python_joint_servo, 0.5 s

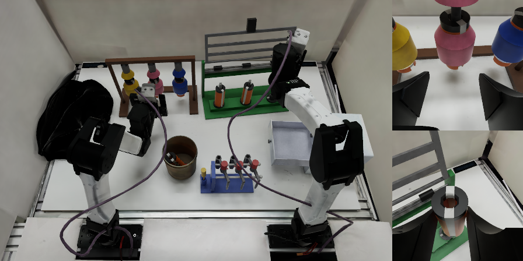R joints 11 104 81 6 37 8, 535 -300 247, 87 -45 -23, -45 -89 4, 37. L joints -17 112 43 64 -13 -2, 487 193 105, 99 -7 -8, -7 -100 1, 73. Camera -178 14 954, 52 1 -85, 0 -100 -2
right.servo_j([0.200, 1.816, 1.421, 0.102, 0.651, 0.136])
right.gripper.move(0.037)
left.servo_j([-0.304, 1.958, 0.752, 1.115, -0.231, -0.035])
left.gripper.move(0.073)

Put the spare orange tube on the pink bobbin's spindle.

right.servo_j([0.223, 1.835, 1.426, 0.218, 0.677, 0.119])
right.gripper.move(0.000)
